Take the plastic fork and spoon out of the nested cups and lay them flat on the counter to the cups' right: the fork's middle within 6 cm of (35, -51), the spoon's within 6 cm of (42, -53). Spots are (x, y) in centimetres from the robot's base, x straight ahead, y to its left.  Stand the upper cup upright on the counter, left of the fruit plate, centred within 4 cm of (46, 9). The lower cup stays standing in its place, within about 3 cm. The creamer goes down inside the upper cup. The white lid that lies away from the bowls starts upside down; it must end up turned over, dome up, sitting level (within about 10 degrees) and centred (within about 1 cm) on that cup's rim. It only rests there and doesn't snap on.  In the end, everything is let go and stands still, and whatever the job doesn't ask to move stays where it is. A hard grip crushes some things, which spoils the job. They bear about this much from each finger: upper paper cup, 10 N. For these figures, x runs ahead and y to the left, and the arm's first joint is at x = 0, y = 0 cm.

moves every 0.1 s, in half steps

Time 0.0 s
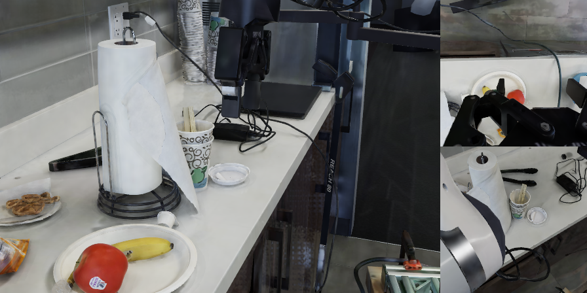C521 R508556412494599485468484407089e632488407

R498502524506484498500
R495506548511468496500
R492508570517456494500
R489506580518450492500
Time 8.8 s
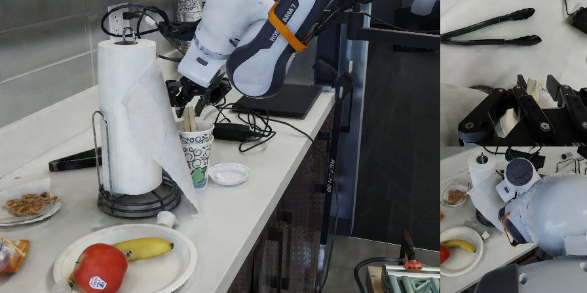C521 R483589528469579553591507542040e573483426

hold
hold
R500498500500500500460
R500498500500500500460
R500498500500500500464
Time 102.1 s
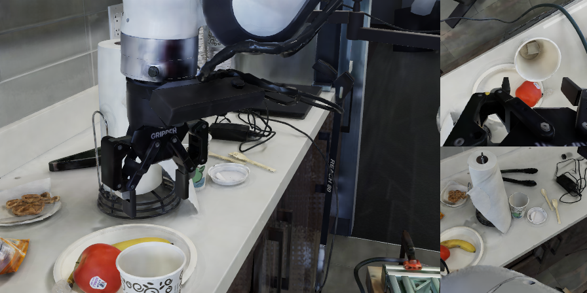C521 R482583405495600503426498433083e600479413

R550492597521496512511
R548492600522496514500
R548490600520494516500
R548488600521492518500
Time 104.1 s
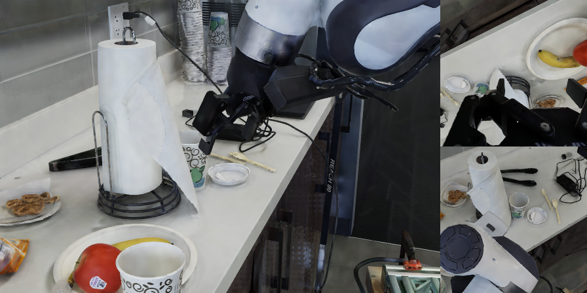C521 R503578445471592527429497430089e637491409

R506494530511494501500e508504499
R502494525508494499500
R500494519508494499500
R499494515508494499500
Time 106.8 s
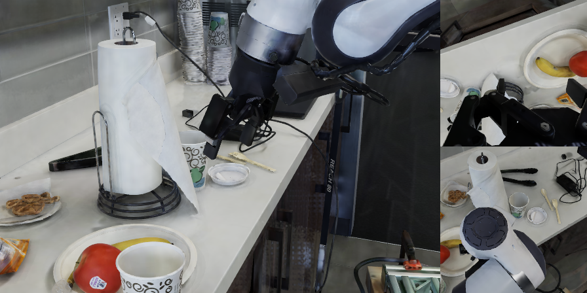C521 R503582447470594514439493421089e634489407

R481512500479486501500e460480501
R480512503477484501500e456478502
R477512506479484505500e454478503
R473510509477484508500e453478503
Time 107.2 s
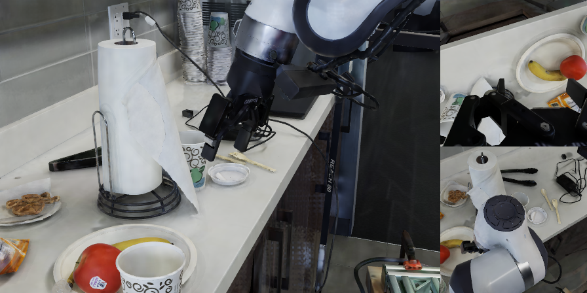C521 R501584447468595502445483418089e629487407

R473510513480484509500e449478505
R470508518480486511500e448478507
R470508523482486515500e448480507
R467506528483488518500e446480510
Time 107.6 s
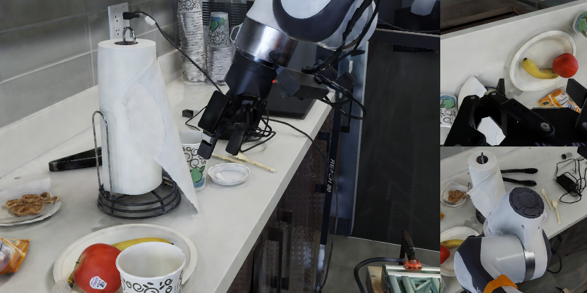C521 R499585450461592491453472416089e624484406

R468508532485488520500e444480510
R468508538488490521500e445482512
R468508544492492522500e443482513
R470508550496494525500e444484515
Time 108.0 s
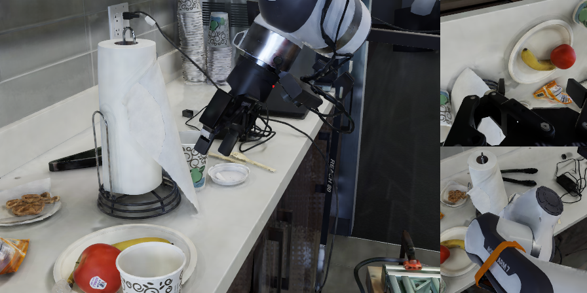C521 R496587457452586485461463416089e617482407

R472508554498496524500e444486517
R474510559500498525500e442486517
R477510565504500524500e443488519
R481512570506502525500e444488521
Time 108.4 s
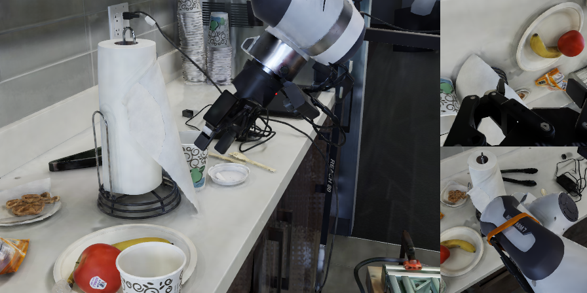C521 R495588466441579486465460415089e611481408

R484514573510504524500e444490523
R489516575511506521500e445492525
R493518578513506521500e446494527
R497520579516508518500e446494529
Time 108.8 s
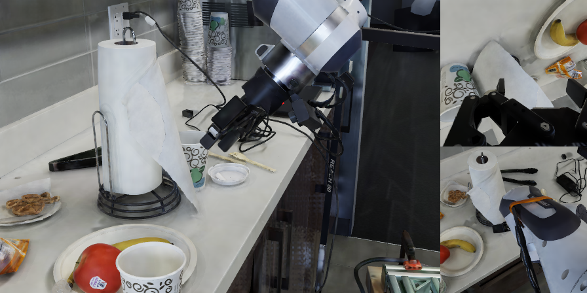C521 R496592478432573494466462414089e604479411

R501522580518510517500e448496528
R505524578519512513500e448498528
R509524577520512510500e451498529
R513526576522512508500e453500530
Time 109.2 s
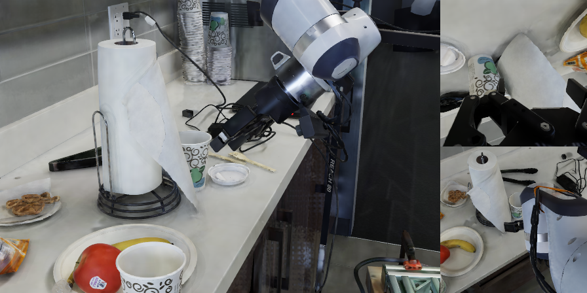C521 R500596490428569507462469413089e598479414

R516526573522514508500e455500530
R518526572521514506500e457502529
R521526569520514502500e459502529
R522526564521514499500e461504530
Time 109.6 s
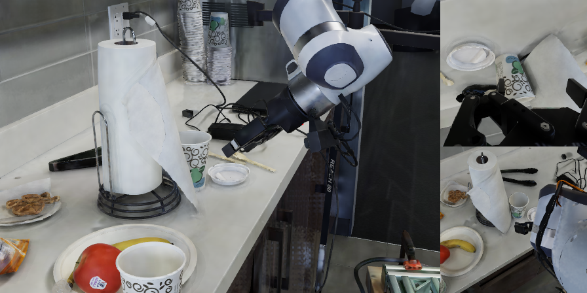C521 R507602500429567520455479413089e594479417

R522524560520514497500e465504529
R521524556518512498500e467504528
R522522552518512496500e468504525
R520520548516512497500e470506525
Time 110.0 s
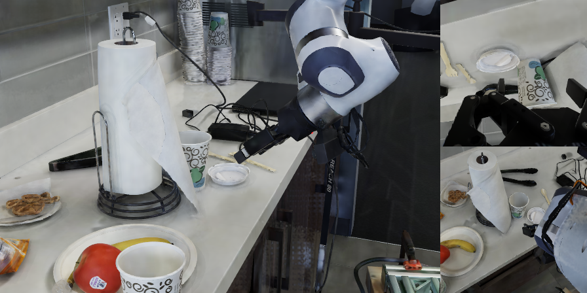C521 R513606506432567530449487415089e590480420

R517518545515512495500e474506523
R513516540513510496500e475506521
R510514535511508496500e477506520
R508512531509508497500e480504517
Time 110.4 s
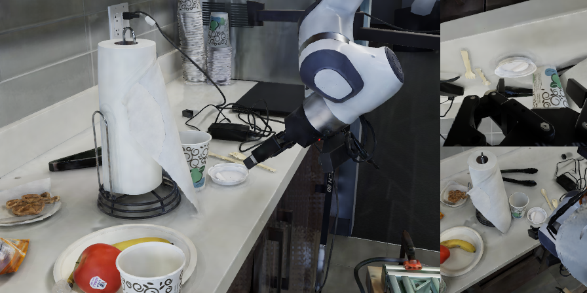C521 R519611511437568539444495417089e587480423

R505508528509508497500e482504516
R500504525508506497500e485504513
R495500523506504498500e489504510
R489496518504504501500e490502508
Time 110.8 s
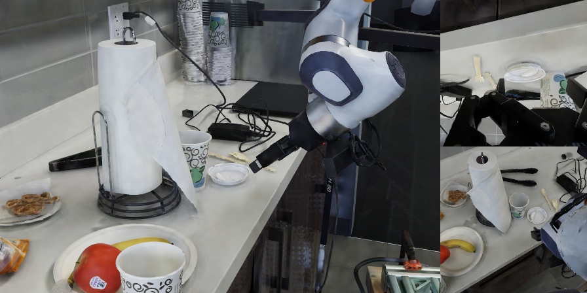C521 R522613513440568542441499419089e586481425

R486492515e493502504
R482490510
R480488511
R480488511
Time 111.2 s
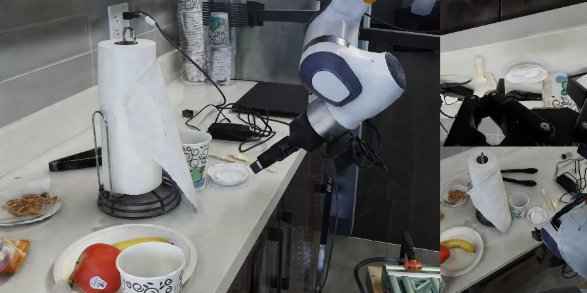C521 R522613514441568543441500419089e585481425

R480488511
R482490508
R484496503
R489500497
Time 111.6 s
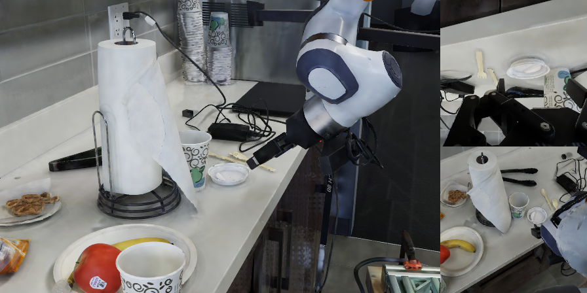C521 R521612515440567544440500420089e585481425

R495502497
hold
hold
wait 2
R488522508
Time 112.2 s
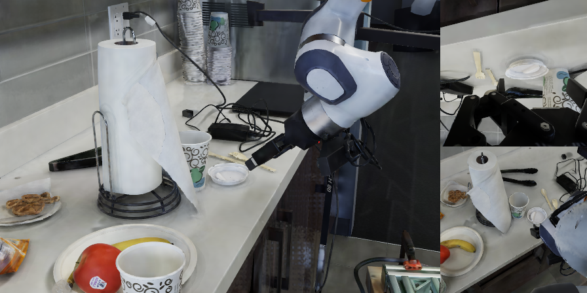C521 R520612515440567544440500420089e584481426

R475548519
R465570527
R460582530
R468572525
